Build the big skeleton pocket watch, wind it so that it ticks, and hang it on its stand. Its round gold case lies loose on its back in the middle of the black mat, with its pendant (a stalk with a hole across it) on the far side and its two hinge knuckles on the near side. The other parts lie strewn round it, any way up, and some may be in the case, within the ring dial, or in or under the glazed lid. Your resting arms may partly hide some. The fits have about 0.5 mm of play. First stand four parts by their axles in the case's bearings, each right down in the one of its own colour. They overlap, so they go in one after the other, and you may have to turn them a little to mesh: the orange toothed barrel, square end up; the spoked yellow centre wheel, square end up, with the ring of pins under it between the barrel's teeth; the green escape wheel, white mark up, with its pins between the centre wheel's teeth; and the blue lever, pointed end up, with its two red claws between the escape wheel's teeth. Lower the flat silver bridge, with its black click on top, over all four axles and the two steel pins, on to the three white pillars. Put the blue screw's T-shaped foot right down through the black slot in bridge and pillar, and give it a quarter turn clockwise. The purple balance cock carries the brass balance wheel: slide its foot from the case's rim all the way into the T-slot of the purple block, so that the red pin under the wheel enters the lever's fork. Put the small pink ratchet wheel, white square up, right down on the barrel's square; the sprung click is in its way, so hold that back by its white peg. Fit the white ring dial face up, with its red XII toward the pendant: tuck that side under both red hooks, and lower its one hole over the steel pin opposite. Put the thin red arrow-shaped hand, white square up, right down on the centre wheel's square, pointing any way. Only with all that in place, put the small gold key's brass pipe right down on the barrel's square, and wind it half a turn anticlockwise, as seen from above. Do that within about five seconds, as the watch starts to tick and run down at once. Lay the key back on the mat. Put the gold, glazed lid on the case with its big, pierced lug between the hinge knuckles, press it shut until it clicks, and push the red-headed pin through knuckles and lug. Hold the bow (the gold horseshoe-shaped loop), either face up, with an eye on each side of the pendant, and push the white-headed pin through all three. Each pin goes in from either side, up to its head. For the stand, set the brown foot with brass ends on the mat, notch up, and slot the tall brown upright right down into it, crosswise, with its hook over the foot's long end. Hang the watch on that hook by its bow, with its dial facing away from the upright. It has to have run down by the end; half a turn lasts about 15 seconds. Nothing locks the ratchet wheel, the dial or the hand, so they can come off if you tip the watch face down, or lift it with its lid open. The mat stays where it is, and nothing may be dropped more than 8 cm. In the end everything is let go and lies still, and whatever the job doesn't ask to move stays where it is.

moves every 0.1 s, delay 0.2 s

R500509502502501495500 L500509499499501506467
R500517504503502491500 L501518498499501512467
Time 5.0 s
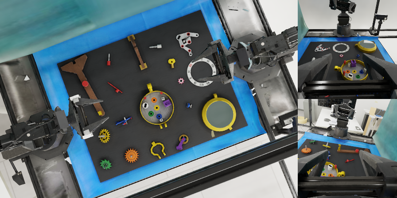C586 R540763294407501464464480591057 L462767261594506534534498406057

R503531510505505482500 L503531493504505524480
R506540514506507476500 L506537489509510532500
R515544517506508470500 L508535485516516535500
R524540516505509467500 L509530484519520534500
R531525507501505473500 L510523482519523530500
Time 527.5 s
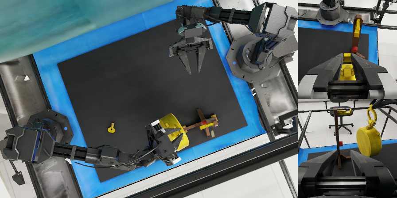C586 R540771294520518404402499479021 L530765242578547542547500412013

L513493500501505497490
L508500499502502499490
L507499499502502499490
L507499499502502499490
L507500499503502499490
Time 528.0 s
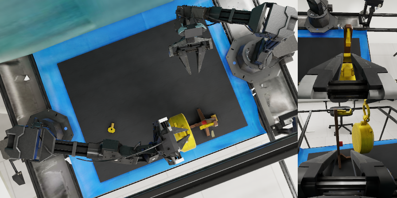C586 R540771294520518404402499479021 L534761241583545533538498408013

L507499500503502499490
L507499499503502499490
L505498500
L504496501
L503495500
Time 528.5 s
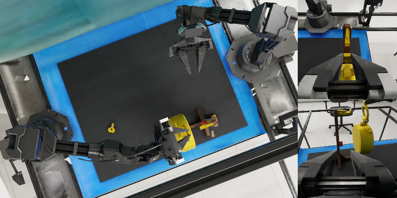C586 R540771294520518404402499479021 L535762241583545533537499407013

L501497500
hold
hold
hold
hold
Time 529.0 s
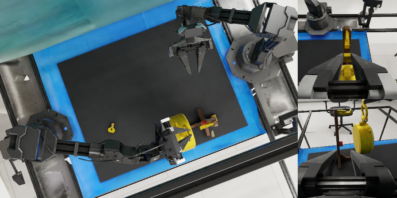C586 R540771294520518404402499479021 L536761241584544533536500407013

hold
hold
hold
hold
hold
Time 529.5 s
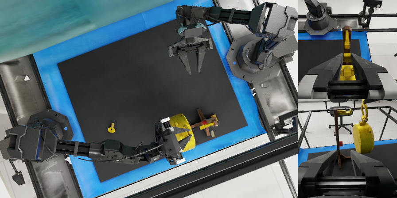C586 R540771294520518404402499479021 L536761241584543533536500407013

hold
hold
hold
hold
hold
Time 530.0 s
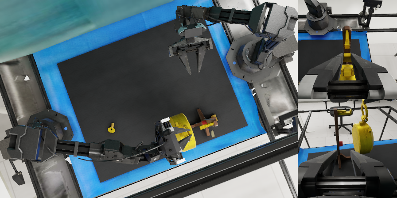C586 R540771294520518404402499479021 L536761241584543533536500407013

hold
hold
hold
hold
hold
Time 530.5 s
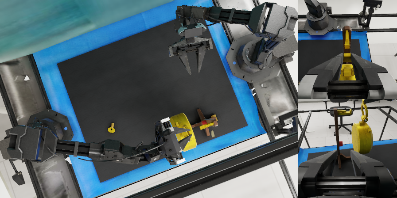C586 R540771294520518404402499479021 L536761241584543533536500407013

hold
hold
hold
hold
hold
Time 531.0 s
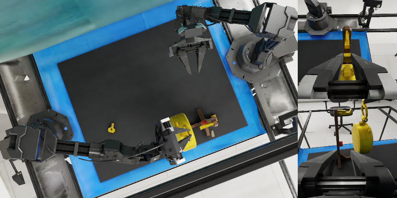C586 R540771294520518404402499479021 L536761241584543533536500407013

hold
hold
hold
hold
hold
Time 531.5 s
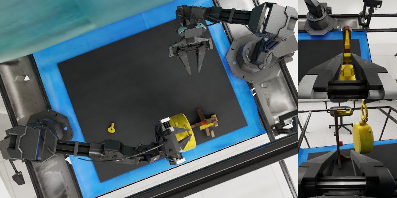C586 R540771294520518404402499479021 L536761241584543533536500407013

hold
hold
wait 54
L510496504
L520494507500500499490
L526495511
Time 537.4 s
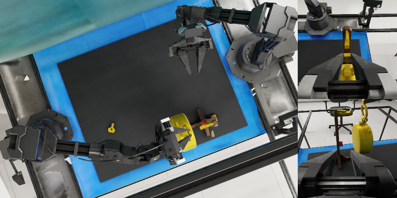C586 R540771294520518404402499479021 L537761241584543532536500407013

L527499514
L522502513
L517501510
L514500509
L513500507
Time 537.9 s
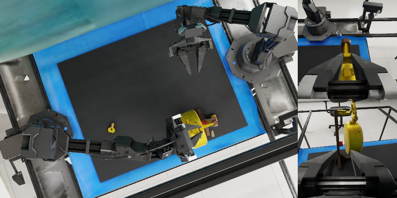C586 R540771294520518404402499479021 L546760245584543533536500407013

L508503506500500502490
L503507504
L500512504500500502490
L499517504
L499518504
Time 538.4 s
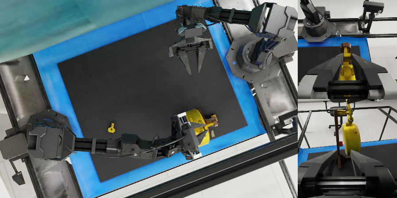C586 R540771294520518404402499479021 L549761245584544532535500406013

L499517504
L499515503
L499515503
L500509503
L501503503
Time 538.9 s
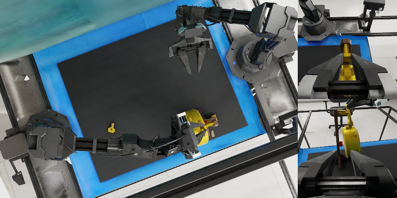C586 R540771294520518404402499479021 L549766245584544532535500406013

L500503504
L500503504
L501503503
L500502504
L500503503
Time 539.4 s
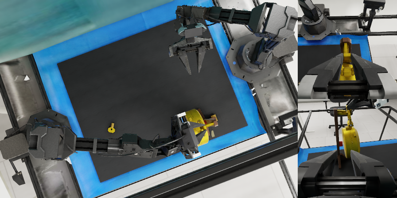C586 R540771294520518404402499479021 L549766245584544532535500406013

L500503503
L500502503
L500503502
L500502501
L500502502
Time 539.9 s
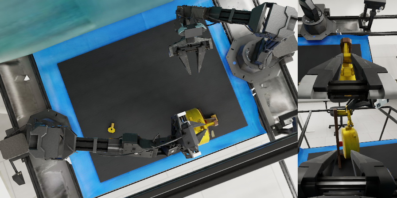C586 R540771294520518404402499479021 L549766246584544532535500406013

L500502502
L500502501
L500502502
L500502501
hold
